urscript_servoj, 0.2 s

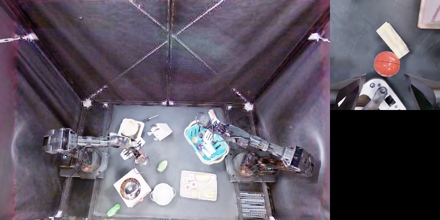R joints -31 -30 42 1 41 -1, 157 -190 201, 29 49 -82, -87 49 -1, 45. L joints 10 -8 40 2 53 54, 59 191 90, 4 -7 -100, -68 73 -8, 61. Camera -232 11 1256, 44 1 -90, 3 -100 0
servoj([-0.5460, -0.5189, 0.7378, 0.0203, 0.7210, -0.0213]) # right
rq_move(72) # right
servoj([0.1713, -0.1419, 0.7039, 0.0405, 0.9253, 0.9504]) # left
rq_move(5) # left

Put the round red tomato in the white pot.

rq_move(68) # right
servoj([0.1391, -0.1002, 0.7018, 0.0833, 0.9214, 1.0297]) # left
rq_move(0) # left
